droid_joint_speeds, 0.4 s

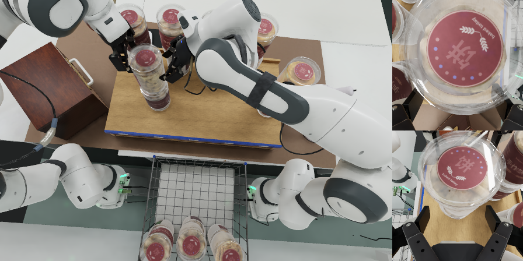R joints 78 -9 -30 -108 30 130 -56, 379 121 390, -2 67 -74, 100 0 -2, 87. L joints -57 -26 24 -109 1 90 60, 392 223 396, -2 -18 -98, -100 1 2, 87. Camera 2 -1 970, 27 -2 -96, 8 -100 4

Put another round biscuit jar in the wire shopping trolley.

[0.02, 0.08, -0.01, 0.08, 0.03, -0.01, 0.01, 0.00, 0.00, 0.05, -0.04, 0.03, -0.02, 0.01, -0.03, 0.00]
